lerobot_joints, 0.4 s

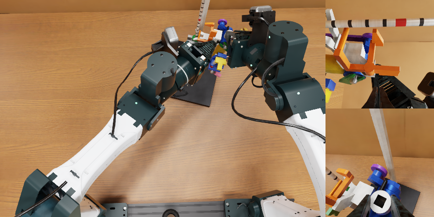R joints 13 79 78 -27 -8 10, 411 -140 352, 83 31 -46, 23 -95 -22, 22. L joints -39 89 68 16 10 -86, 380 -86 358, 66 -74 -9, 2 -10 100, 3. Camera 34 43 928, 32 -1 -95, -3 -100 0
{"right_j1.pos": 12.9, "right_j2.pos": 78.5, "right_j3.pos": 78.0, "right_j4.pos": -27.4, "right_j5.pos": -7.7, "right_j6.pos": 10.3, "right_grip.pos": 24, "left_j1.pos": -38.8, "left_j2.pos": 89.2, "left_j3.pos": 68.4, "left_j4.pos": 15.6, "left_j5.pos": 9.9, "left_j6.pos": -85.7, "left_grip.pos": 4}

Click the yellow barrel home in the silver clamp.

{"right_j1.pos": 11.7, "right_j2.pos": 78.8, "right_j3.pos": 78.3, "right_j4.pos": -27.3, "right_j5.pos": -9.1, "right_j6.pos": 11.4, "right_grip.pos": 0, "left_j1.pos": -37.9, "left_j2.pos": 89.8, "left_j3.pos": 70.3, "left_j4.pos": 15.7, "left_j5.pos": 10.8, "left_j6.pos": -85.2, "left_grip.pos": 3}
